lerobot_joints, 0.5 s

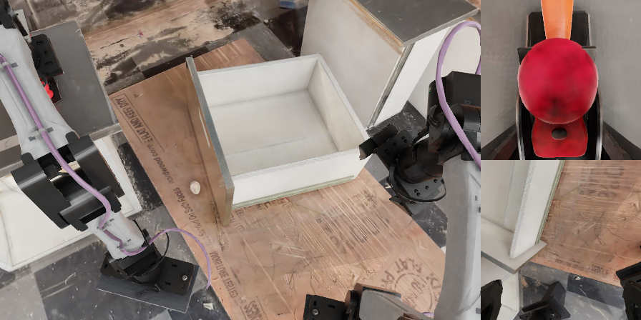R joints 2 68 85 -91 -12 44, 204 -186 427, 25 23 -94, -60 -73 -34, 84. L joints 48 88 105 -75 5 7, 247 484 472, 41 33 -85, 63 -77 1, 49. Camera -153 -20 991, 50 12 -86, 24 -97 0
{"right_j1.pos": 2.1, "right_j2.pos": 68.4, "right_j3.pos": 84.8, "right_j4.pos": -90.8, "right_j5.pos": -12.4, "right_j6.pos": 43.9, "right_grip.pos": 94, "left_j1.pos": 48.0, "left_j2.pos": 87.9, "left_j3.pos": 105.0, "left_j4.pos": -75.4, "left_j5.pos": 4.8, "left_j6.pos": 7.3, "left_grip.pos": 55}

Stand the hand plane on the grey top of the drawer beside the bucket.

{"right_j1.pos": 2.1, "right_j2.pos": 68.4, "right_j3.pos": 84.8, "right_j4.pos": -90.8, "right_j5.pos": -12.4, "right_j6.pos": 43.9, "right_grip.pos": 95, "left_j1.pos": 48.6, "left_j2.pos": 87.1, "left_j3.pos": 103.8, "left_j4.pos": -75.8, "left_j5.pos": 4.2, "left_j6.pos": 7.1, "left_grip.pos": 78}
